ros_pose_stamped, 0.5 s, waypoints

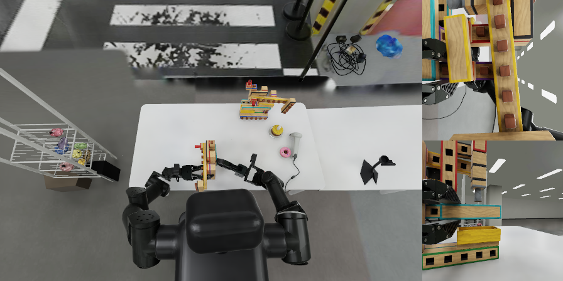R 396 -19 112, 42 91 0, 1 0 -100, 31. L 325 19 141, 1 -100 0, -100 -1 -1, 31. Camera 47 22 1337, 37 0 -93, -2 -100 -1
right_pose: {position: {x: 0.3958, y: -0.0185, z: 0.1120}, orientation: {x: -0.689, y: 0.150, z: -0.154, w: 0.692}}
right_gripper: {position: 0.0308}
left_pose: {position: {x: 0.3251, y: 0.0189, z: 0.1411}, orientation: {x: 0.498, y: -0.500, z: 0.504, w: 0.497}}
left_gripper: {position: 0.0313}

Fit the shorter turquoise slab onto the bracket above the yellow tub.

right_pose: {position: {x: 0.3941, y: -0.0231, z: 0.1116}, orientation: {x: -0.689, y: 0.166, z: -0.166, w: 0.686}}
right_gripper: {position: 0.0000}
left_pose: {position: {x: 0.3250, y: 0.0188, z: 0.1411}, orientation: {x: 0.499, y: -0.499, z: 0.505, w: 0.497}}
left_gripper: {position: 0.0000}
